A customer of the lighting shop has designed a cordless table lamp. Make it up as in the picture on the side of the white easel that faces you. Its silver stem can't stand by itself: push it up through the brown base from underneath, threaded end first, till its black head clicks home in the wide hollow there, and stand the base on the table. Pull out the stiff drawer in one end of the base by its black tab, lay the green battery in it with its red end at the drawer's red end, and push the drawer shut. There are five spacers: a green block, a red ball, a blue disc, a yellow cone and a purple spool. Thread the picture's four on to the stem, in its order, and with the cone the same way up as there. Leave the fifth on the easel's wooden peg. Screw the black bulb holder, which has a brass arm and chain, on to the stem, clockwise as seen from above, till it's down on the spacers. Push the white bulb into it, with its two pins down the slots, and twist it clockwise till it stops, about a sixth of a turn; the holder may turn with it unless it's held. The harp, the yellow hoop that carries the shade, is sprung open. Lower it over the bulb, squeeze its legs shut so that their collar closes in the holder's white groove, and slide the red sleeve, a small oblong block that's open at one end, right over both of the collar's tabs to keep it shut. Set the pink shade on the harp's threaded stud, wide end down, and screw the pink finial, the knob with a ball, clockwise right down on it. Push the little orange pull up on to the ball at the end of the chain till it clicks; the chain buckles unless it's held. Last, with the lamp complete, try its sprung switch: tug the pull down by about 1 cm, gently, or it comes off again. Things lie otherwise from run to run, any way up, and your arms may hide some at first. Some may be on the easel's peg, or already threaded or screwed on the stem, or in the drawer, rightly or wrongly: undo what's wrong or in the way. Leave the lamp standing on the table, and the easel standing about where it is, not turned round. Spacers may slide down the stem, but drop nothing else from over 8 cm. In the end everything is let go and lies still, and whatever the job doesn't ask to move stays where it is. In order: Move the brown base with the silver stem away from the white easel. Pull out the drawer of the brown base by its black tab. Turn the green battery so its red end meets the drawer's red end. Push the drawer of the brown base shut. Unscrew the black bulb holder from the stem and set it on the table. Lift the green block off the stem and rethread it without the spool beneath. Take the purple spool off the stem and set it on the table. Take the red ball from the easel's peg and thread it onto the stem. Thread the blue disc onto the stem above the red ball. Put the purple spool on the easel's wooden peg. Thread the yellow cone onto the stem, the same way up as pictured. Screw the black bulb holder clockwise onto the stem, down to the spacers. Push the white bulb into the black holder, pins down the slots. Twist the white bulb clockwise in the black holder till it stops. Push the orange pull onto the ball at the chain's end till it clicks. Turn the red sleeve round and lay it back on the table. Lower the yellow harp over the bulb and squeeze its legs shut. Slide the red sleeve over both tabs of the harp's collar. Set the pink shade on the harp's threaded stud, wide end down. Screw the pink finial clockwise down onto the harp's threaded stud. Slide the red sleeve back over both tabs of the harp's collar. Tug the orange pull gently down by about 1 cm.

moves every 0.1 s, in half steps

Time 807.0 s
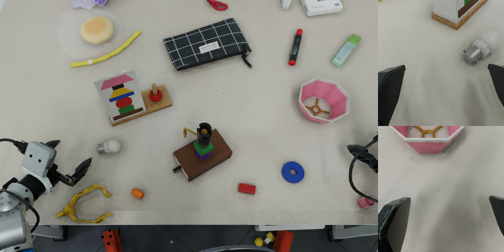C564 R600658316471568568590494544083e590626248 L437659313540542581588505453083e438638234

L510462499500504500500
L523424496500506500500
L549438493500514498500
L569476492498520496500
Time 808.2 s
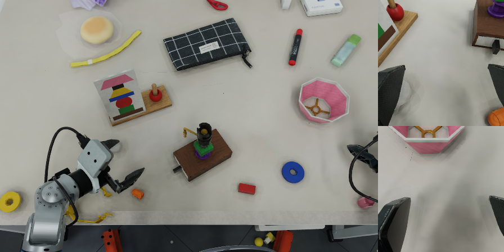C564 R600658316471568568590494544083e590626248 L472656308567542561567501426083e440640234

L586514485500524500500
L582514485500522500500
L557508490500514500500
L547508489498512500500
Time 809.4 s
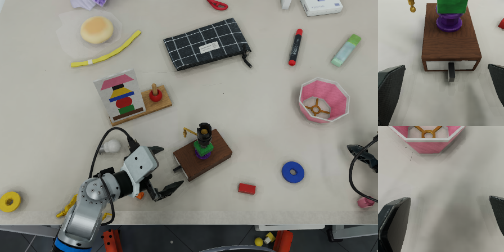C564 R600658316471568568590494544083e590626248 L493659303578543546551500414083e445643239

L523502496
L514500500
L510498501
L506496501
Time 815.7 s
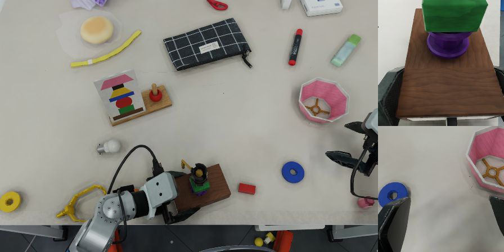C564 R579651312437562547561502579083e590625249 L504661289586541530532501405070e445645234

R420508481505456513500 L498502496
R420508479504456515500e495504511 L498504496
R418508479504456515500e494500513 L498504496
R418508477504454515500 L498504496
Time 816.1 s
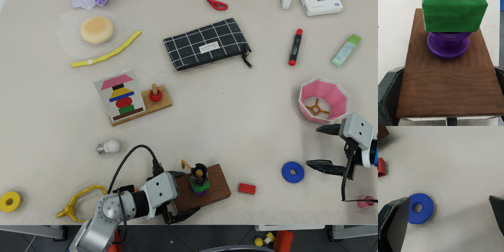C564 R566652309423556530539503592083e589626251 L504661289586541530532502405070e445645234

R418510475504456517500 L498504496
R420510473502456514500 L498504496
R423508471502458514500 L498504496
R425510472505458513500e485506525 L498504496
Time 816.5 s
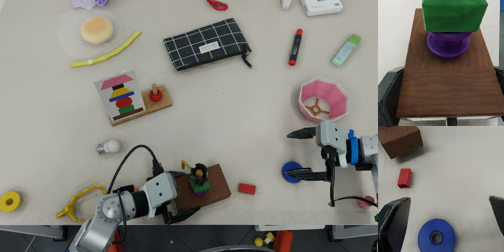C564 R553654305413549510514504599083e586629255 L504661289586541530532502405070e445645234

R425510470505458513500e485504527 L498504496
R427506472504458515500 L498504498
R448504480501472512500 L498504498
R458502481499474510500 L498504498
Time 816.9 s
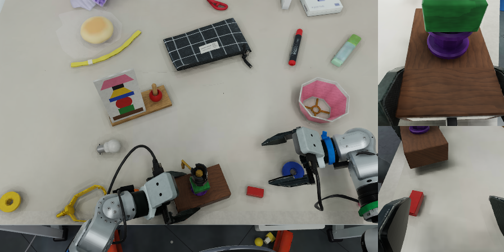C564 R543656301410544492492502600083e583630259 L504661289586541530532501405070e445645234

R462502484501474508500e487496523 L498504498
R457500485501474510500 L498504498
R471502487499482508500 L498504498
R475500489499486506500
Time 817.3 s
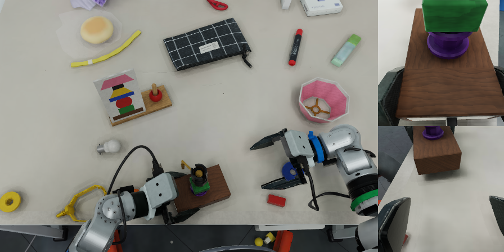C564 R538656299411541481479501598083e581630262 L504662289586541530532501405070e445645234

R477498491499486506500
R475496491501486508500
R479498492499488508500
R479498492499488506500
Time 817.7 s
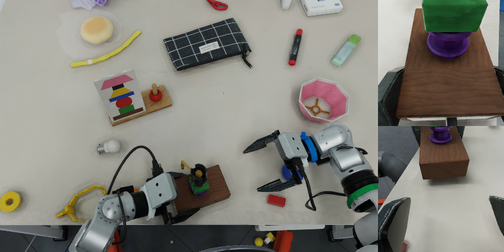C564 R535657297412539474472500596083e580629264 L504662289586541530532501405070e445645234

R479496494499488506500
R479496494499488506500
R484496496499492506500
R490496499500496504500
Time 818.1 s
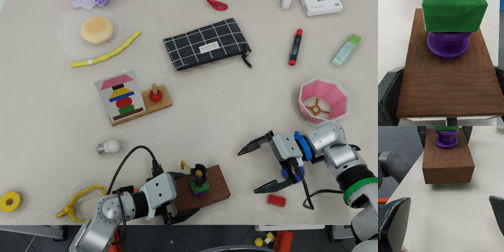C564 R533657296413538469467500594083e579628266 L504662289586541530532501405070e445645234

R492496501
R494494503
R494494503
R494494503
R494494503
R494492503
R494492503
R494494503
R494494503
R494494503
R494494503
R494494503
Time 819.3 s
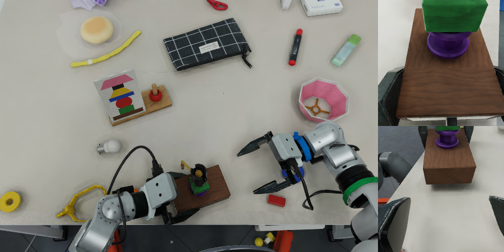C564 R532657296413538469466500594083e579628267 L504662289586541530532501405070e445645234

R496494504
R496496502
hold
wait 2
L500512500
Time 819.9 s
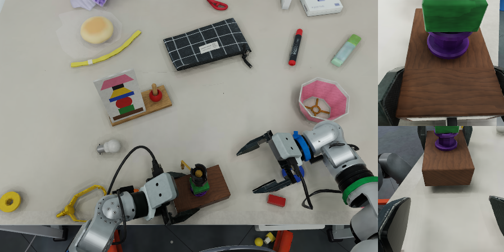C564 R532656297413537469466500594083e579628267 L504662289586541530532501405070e445645233

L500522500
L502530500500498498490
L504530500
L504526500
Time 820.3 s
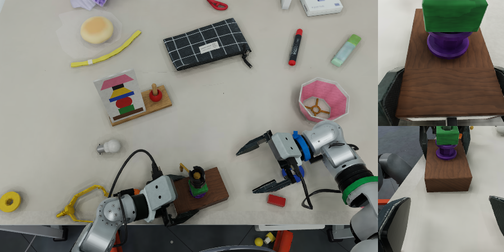C564 R532656296413537468466500594083e579628267 L504666289587540530533500406070e446646232

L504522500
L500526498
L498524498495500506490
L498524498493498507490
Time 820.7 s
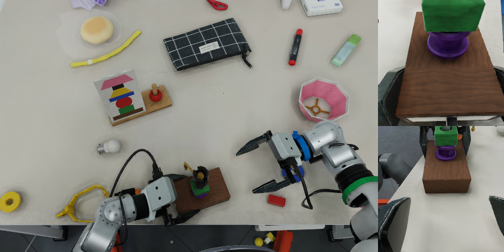C564 R532656296413537468466500594083e579628267 L504665289588537529531502405070e447646232

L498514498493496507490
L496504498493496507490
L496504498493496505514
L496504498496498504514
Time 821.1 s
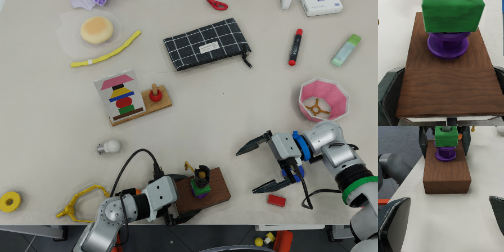C564 R532656296413537468466500594083e579628267 L504665289587539530532501405075e447646233

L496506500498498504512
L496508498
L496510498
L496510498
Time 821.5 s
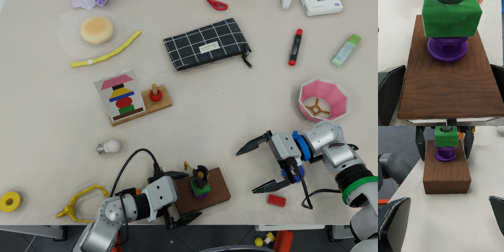C564 R532656296413537468466500594083e579628267 L505665289587538530532502405082e447646233

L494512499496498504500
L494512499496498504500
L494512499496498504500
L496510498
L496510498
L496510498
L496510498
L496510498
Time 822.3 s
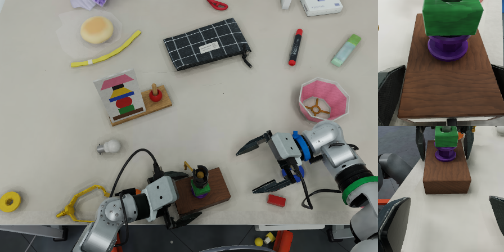C564 R532656296413537468466500594083e579628267 L504665289587539530532501405082e446646232

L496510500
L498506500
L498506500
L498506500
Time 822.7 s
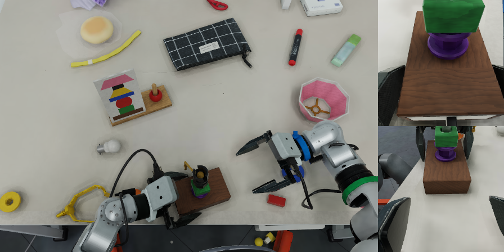C564 R532656296413537468466500594083e579628267 L504665289587539530532501405082e446646232

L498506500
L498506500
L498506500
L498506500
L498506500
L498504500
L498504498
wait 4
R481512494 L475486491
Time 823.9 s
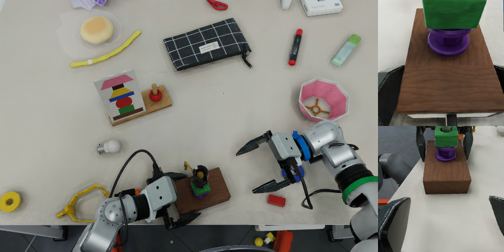C564 R531656296413537469466500594083e579628267 L503666288586541530533501406082e446645232

R461522486 L452472483
R448532478 L434462479500500502500
R452536479 L440462481
R466528484 L455470487502500500500
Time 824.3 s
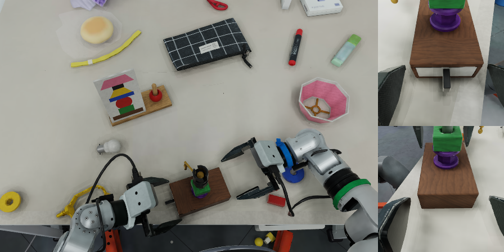C564 R523660294412536468466499594083e577631267 L493663285585544530533500406082e440641227

R475522487 L461482490502500502500
R481518490e497498506 L465490490499500506500
R481518490e497496506 L465496490499500506500
R485514490 L473496493500500504500
